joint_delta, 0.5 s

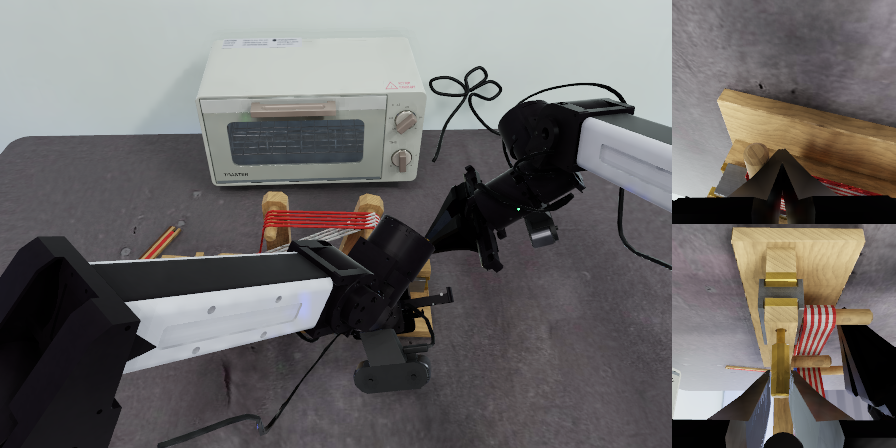R joints 10 122 104 -58 -43 110, 435 -108 122, 6 70 -71, -100 9 1, 11. L joints -47 118 84 -21 -11 136, 378 -53 52, 51 -29 -81, 7 95 -29, 0. Camera -38 32 606, 73 -3 -69, -3 -100 0

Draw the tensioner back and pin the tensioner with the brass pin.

R500503480521507502497
